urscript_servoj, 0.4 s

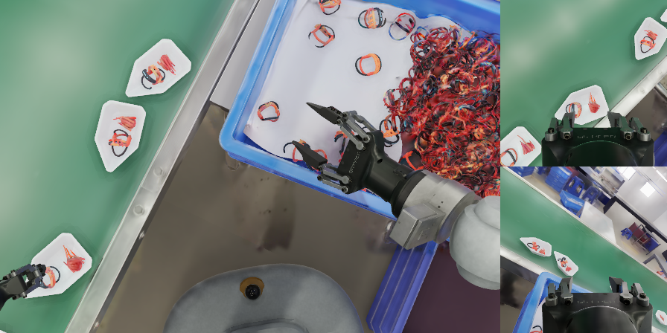R joints 16 0 -85 144 29 -16 8, 376 -112 279, 69 58 -43, 70 -40 58, 60. L joints 1 23 62 -140 -136 34 -46, 240 343 155, 23 -8 -97, 23 -96 14, 53. Camera 205 -6 1055, 16 -3 -99, -16 -99 0
servoj([0.2875, 0.0021, -1.4880, 2.5085, 0.5076, -0.2784, 0.1379]) # right
rq_move(106) # right
servoj([0.0148, 0.4028, 1.0849, -2.4357, -2.3787, 0.5952, -0.8061]) # left
rq_move(122) # left

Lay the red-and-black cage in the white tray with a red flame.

rq_move(103) # right
servoj([0.0137, 0.4067, 1.0847, -2.4355, -2.3765, 0.5964, -0.8045]) # left
